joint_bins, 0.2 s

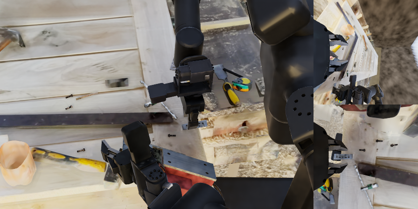R joints -67 -45 95 -134 -148 12 -85, 231 -70 34, 0 1 -100, 22 -98 0, 42. L joints -64 93 -68 -130 78 12 -22, 419 182 276, 47 -81 -34, -86 -50 0, 50. Camera 317 806 1173, 1 -63 -77, -100 -1 0

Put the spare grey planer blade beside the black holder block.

123 131 141 133 132 125 136 98 128 128 128 128 128 128 128 123
